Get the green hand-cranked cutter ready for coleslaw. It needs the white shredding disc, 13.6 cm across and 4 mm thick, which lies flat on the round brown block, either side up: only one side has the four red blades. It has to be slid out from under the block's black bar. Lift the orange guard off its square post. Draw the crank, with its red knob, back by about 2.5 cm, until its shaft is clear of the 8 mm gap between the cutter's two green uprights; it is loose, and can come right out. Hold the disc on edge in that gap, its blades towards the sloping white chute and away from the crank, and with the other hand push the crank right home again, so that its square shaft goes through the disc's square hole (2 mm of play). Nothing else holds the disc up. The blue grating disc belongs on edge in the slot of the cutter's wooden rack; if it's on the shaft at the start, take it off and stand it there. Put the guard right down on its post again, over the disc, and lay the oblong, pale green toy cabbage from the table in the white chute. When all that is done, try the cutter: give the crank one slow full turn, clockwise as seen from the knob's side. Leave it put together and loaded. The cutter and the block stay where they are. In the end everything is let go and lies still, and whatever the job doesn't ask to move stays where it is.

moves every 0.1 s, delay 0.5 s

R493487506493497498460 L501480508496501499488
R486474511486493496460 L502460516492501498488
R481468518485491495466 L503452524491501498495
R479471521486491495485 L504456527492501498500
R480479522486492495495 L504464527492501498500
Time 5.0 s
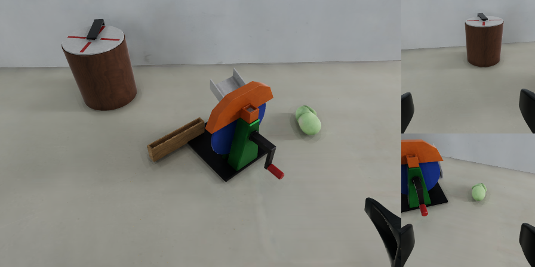C546 R561571292481535591596490524100 L418565301500522598600503500100

R478485524486492495500 L504470530492501498500
R476488527487491495500 L504473533492501499500
R475490528487491496500 L505475535492501499500
R473495530487491496500 L505478537492501499500
R471499531487491496500 L506481539492500499500
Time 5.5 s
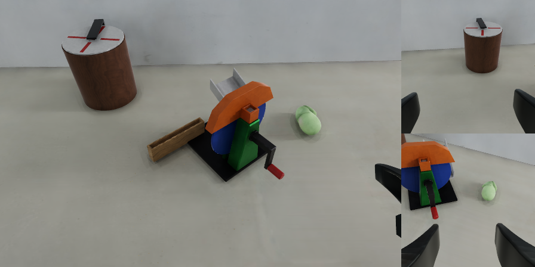C546 R556561297476552582594490534052 L419550308501532595600502498088

R470502532487491495500 L506484540493500499500
R470506531488491496500 L506488541493500499500
R469510530489491496500 L506491542493500499500
R469513529489491496500 L507493542493500499500
R478508520492494498500 L506496528495500499500
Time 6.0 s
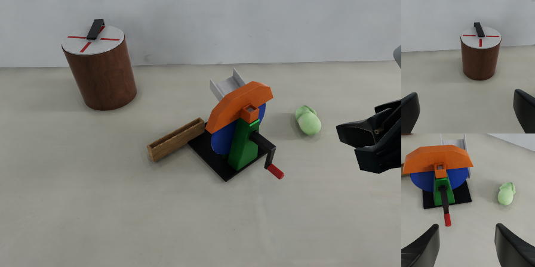C546 R547556309471568567588493546052 L421540322503542591600500497088

R479511518493494498500 L507500529495500499500
R476516520492493498500 L507500533495500499500
R471520523490492497500 L508501541494499499500
R479514516493494498500 L506502529496499500500
R488507507496496499500 L507505529496499500500
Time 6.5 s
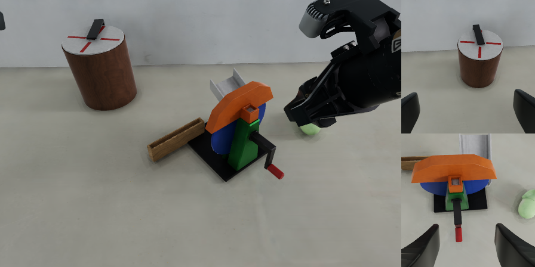C546 R535560322468581550582497557052 L423536339503552585600500497088

R495502502 L508507533495500500500
R497500501 L509509539494500500500
R498499501 L510513540494500500500
R498499501 L511516539494499499500
L511517539494499500500
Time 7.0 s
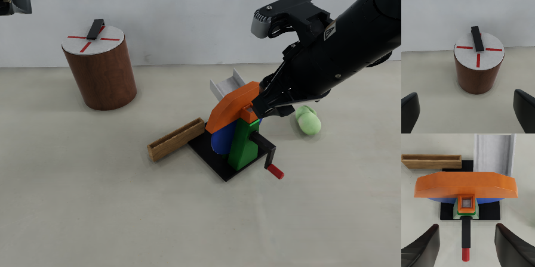C546 R527566330467586539577501563052 L425538352503558581600499498088

L511520538495499500500
L511522536495499500500
L511521533495499500500
L508515523496499500500
L507513518
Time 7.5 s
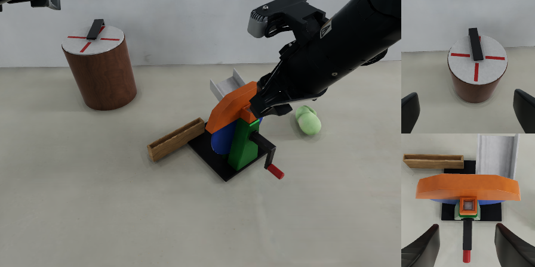C546 R526566330467587537576501564052 L428543367502565576600499498088

L506511516498499500500
L507511515
L506510513498500500500
L505508511
L504506509
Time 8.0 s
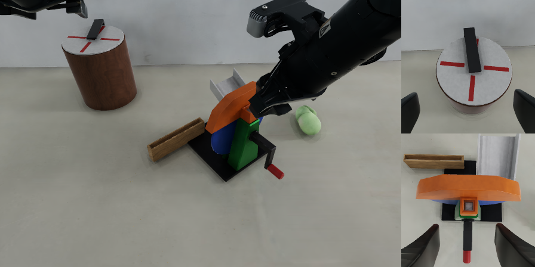C546 R526566331467587537576501565052 L432553380501570571600499499088

L505505508499500500500
L505504507
L505504507
L504504507499500500500
L504502505
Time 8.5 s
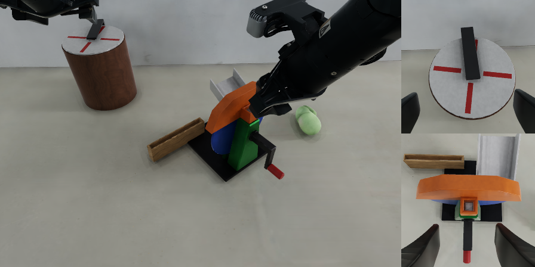C546 R526566331467587537576501565052 L433558385500572569600500500088

L503501503
L503499501
L503498501
L502498501
L502498501
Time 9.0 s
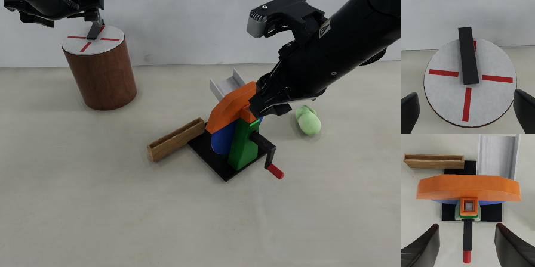C546 R526566331467587537576501565052 L434560388500573568600500500088

L502499501
hold
hold
hold
hold
R497507503496500497500 L501503515501501500500
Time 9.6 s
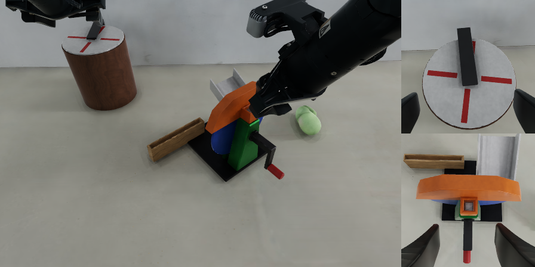C546 R526566331467587537576501565052 L434560388500573568600500500088

R494513507492500493500 L502506530503502500500
R493517508490501492500 L502508537503503500500
R496518508491501491500 L501509539504503500500
R497518508492501492500 L500509540504503500500
R498517508493500493500 L499508538504503499500
R499516506495500495500 L499512534502502499500
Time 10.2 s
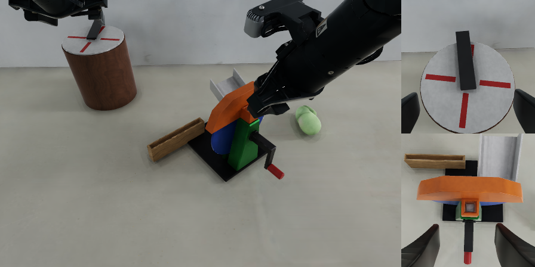C546 R524567331467588535576502565052 L435560391500572569600500499088

R499515504498501497500 L499514529
R500513504 L499515524500501500500
R500507504 L499516515
R501504503 L498515508
R502502502 L498513504
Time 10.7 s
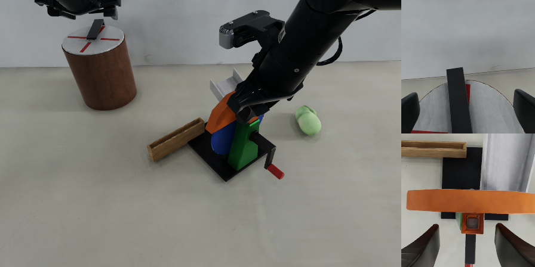C546 R521574335476594523576503565052 L437565408503569573600501495088

R502502502 L498507504
R502502502 L498505503
R503502502 L497507502
R502502501 L497509502
R502502500 L497508502
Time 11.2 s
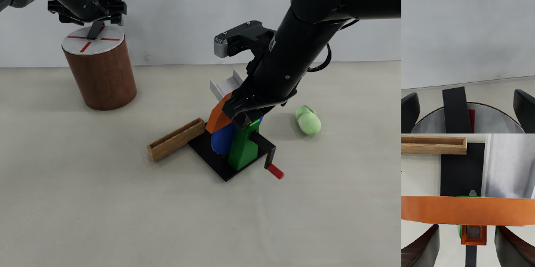C546 R520577336478595521576503565052 L437572416503569572600501494088

R502502499 L497509501
L498509500
L498508499
L498507498
L498507497
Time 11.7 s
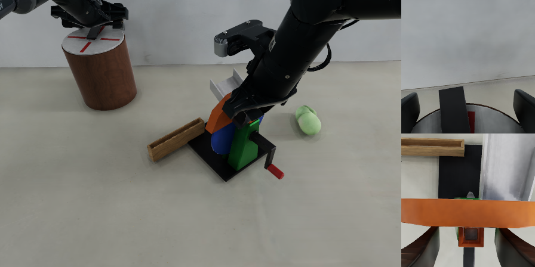C546 R521577336478595523576502565052 L437575417504568573600501493088

L498507497
L498507497
L498507498
L498507498
L498506498
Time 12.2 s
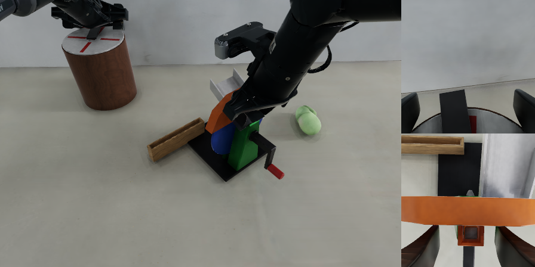C546 R521578336479595523576502564052 L437575418504567574600501493088

L499506498
L500506498
L500505498
L500505499
L500505499
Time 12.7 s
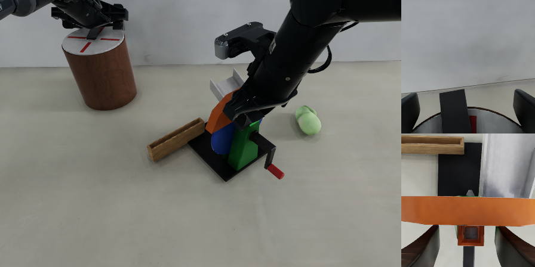C546 R521578336479595523576502564052 L437575417504567574600501493088

L500504499
L500504499
R499500500499500499460 L500504493
R500499500500500500460 L499504487498500499500
R500499500500500500465 L499505483
R498500499499499500480 L499505482497499500500
R499500499499500500480 L499506480496499500500
R499500499499500500480 L499507479495500500500
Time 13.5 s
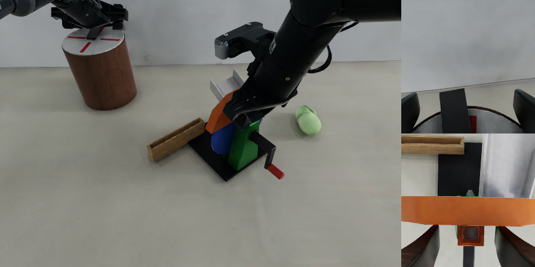C546 R521578336479595523576502564044 L437575417504567574600501493088

R499486499 L500509478495500501500
R499472499 L500510478495500501500
R502461500 L500510479496500501500
R504454501501501501490 L501510479496500501500
R518464508503505502490 L501510484496501501500
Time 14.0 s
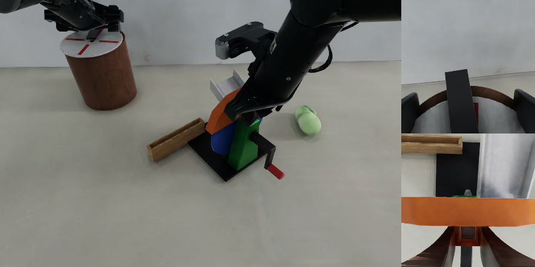C546 R522578336479595523576501565022 L436574411505567574600500493088

R530477514504509502490 L502510490496501502500
R540488519504511502490 L502510494497501502500
R528493514503508502490 L502510495497501502500
R528497512503508502490 L502503496498501502500
R532501513504509502490 L503497498500501502500
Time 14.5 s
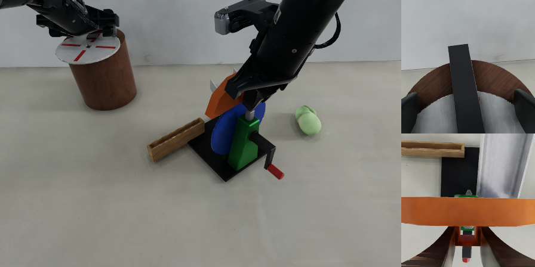C546 R522567336480596521576502565022 L435574404505568573600499494088

R539503515504512502490 L503491499501501502500
R531502513504509502490 L503491499
R530506509504510501490 L503484496
R532511505503511501490 L502476493502501502500
R537515504503514501490 L502470492503502502500
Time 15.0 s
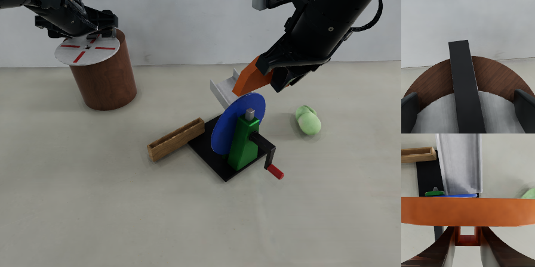C546 R534564341481595526584502554022 L435574403505569573600498494088

R529511504503511501490 L503470495505502502500
R528512503503512501490 L502469490507502501500
R530515501503513501490 L502467482508502501500
R536520500502515501490 L502465477510502501500
R528515500502512500490 L503465487511502501500
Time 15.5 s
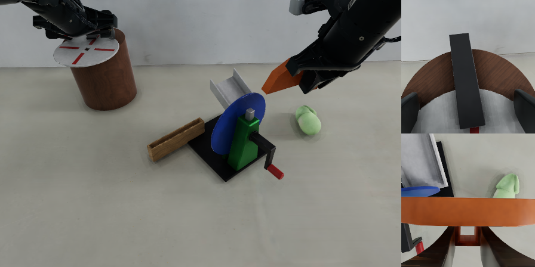C546 R548569344485594530591502541022 L435573400504571570600498496088

R528515500502512500490 L504463488512502501500
R531518500502513500490 L503462484512503501500
R538522499502515499490 L503462479511503501500
R530518500502511499490 L503464488511503501500
R530520500501511499490 L504468499511503501500
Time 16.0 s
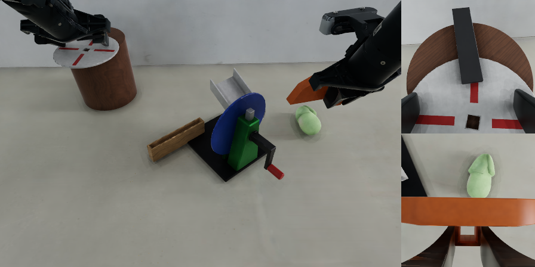C546 R560577343489594532597502525022 L434572390504574567600498496088

R533522499501512499490 L505471506511503501500
R538525498501515499490 L505472509510502501500
R530520498501512499490 L505472509510502501500
R529521499501511499490 L504472509510502501500
R531523499500511499490 L504472509510503501500
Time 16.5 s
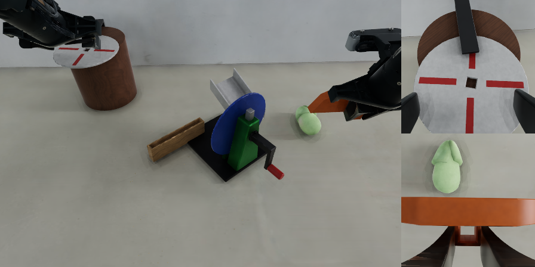C546 R570584342495594534600503508022 L433568380504573569600499496088

R533525498500512499490 L504476508508502501500
R524517498501508499490 L503483506506502501500
R515518499501505499490 L502490504503501501500
R510519500501503499490 L500496502
R509520500501503499490
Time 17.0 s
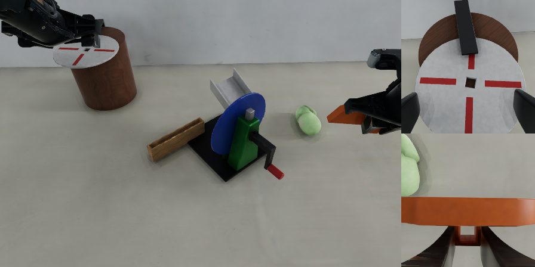C546 R582593341500594534600503491022 L434566380504570571600499496088

R508515499
R506513500
R505512500
R504511500
R504511499
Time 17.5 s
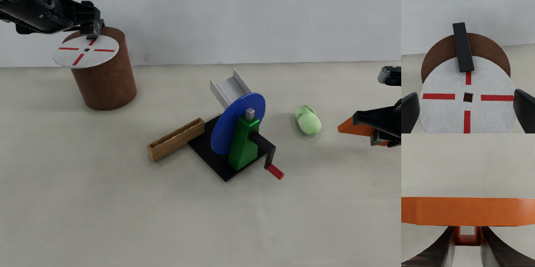C546 R588601340504594533598502482022 L435560382505566575600500494088

R504510500
R503510500
R503509500
R503506499
R503503499
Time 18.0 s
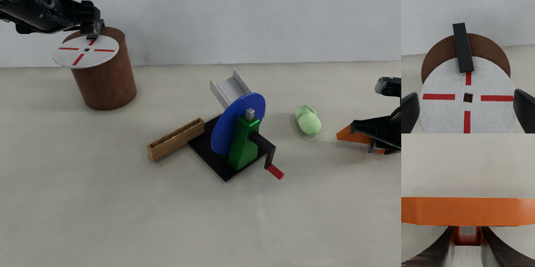C546 R589606340505594533598502481022 L435560382505566575600500494088

R503502499
R503502499
R503501499
R503501499
R502501499
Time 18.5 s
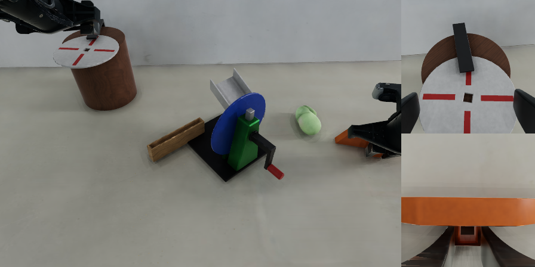C546 R589609340505594533598502481022 L434560382505566575600500494088

hold
hold
hold
hold
R500500500500500500524 L514504494502504500460
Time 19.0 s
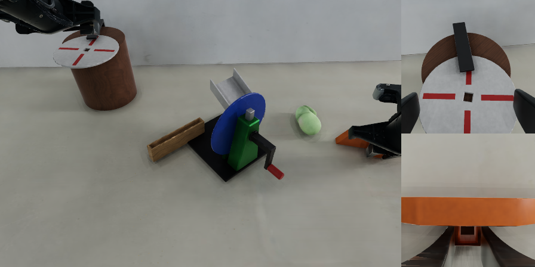C546 R590609340505594533598502480022 L434560382504566575600500494088

R500500500500500500524 L528507489503508500460
R500500500500500500518 L539509484504512500463
L530504489504509500482
L529503487505510500494
L532503483505511500500
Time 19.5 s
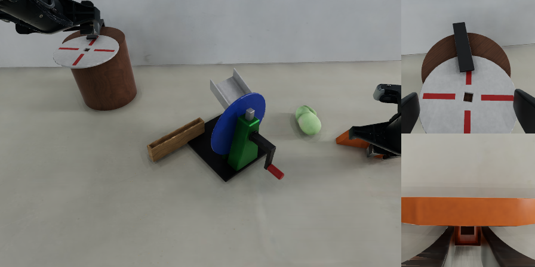C546 R590609340505594534598501480024 L435561382505566575600500494081

L538505479506513500500
L528503485504509500500
R499490496 L527503483504509499500
R498479493 L529504479504510499500
R497470490 L535505475505513498500
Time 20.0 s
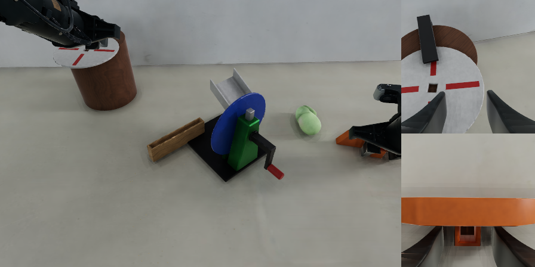C546 R590609340505594534598501480045 L447564377514564576598501481037

R498476491 L527503482504510498500
R491479489499496500500 L526502480504510499500
R484479488500492500500 L527503475504510498500
R477476487500489500500 L532505470504512497500
R481483490500491500500 L523503478503509497500
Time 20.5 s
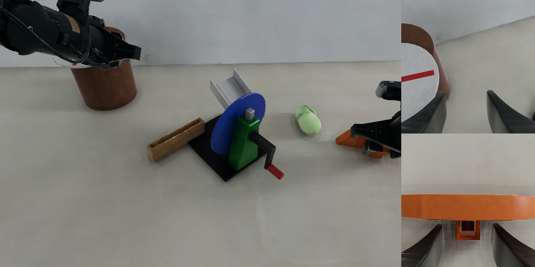C546 R590606339505594535598502480045 L459567369525561575594502467037

R478487491500490501500 L522502477503510497500
R474489491501487501500 L524503472503511497500
R469488490502485501500 L529504466503513496500
R476491493501488500500 L522503474503510497500
R476491493501488500500 L520502473503509497500
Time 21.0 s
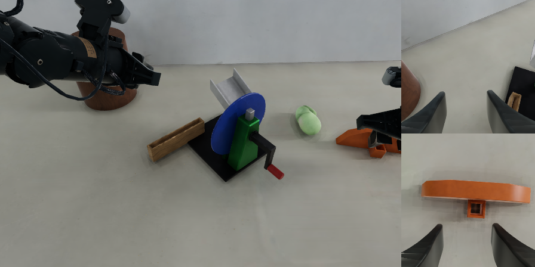C546 R586596336503593536599502487045 L471570360536557573588503453037

R473490492501486500500 L521503468503511497500
R469488490502484501500 L524504462503512496500
R476491492501488501500 L517502472502509496500
R476491492501488501500 L516502471502509496500
R473489491502487500500 L517503467502511496500
